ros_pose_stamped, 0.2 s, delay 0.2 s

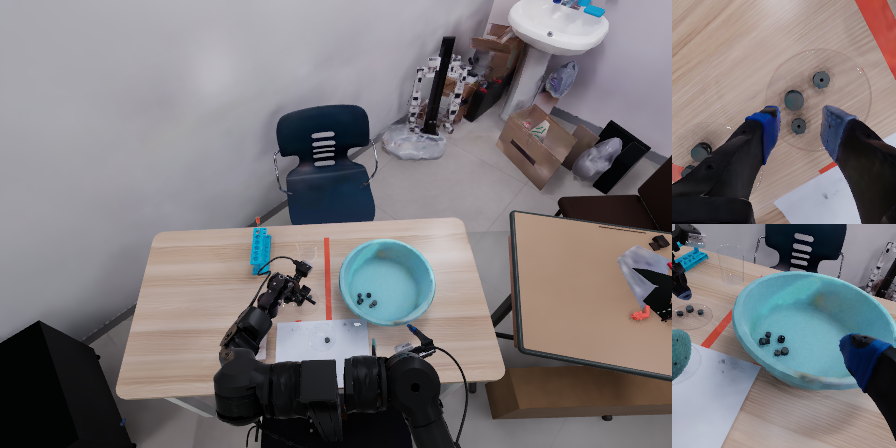R 171 -172 225, 95 27 -18, 30 -95 12, 94. L 376 88 54, 28 -21 -94, -58 -81 1, 25. Camera -147 -27 1238, 56 -1 -83, -5 -100 -2
right_pose: {position: {x: 0.1710, y: -0.1717, z: 0.2247}, orientation: {x: -0.753, y: -0.152, z: -0.638, w: 0.052}}
right_gripper: {position: 0.0942}
left_pose: {position: {x: 0.3761, y: 0.0879, z: 0.0539}, orientation: {x: 0.937, y: -0.302, z: 0.166, w: 0.056}}
left_gripper: {position: 0.0249}

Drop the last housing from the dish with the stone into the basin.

left_pose: {position: {x: 0.3751, y: 0.0881, z: 0.0423}, orientation: {x: 0.938, y: -0.300, z: 0.163, w: 0.056}}
left_gripper: {position: 0.0255}
